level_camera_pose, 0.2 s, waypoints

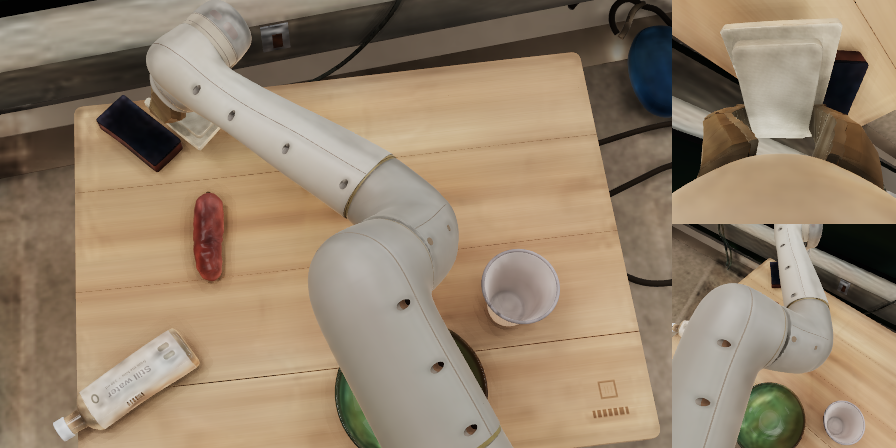R -240 1255 664, -28 94 22, -63 -1 -77, 74. Camera 1334, 0 94 35, 100 0 0
R440814416472594522437499423074

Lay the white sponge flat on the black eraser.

R422815413472594521438500422035
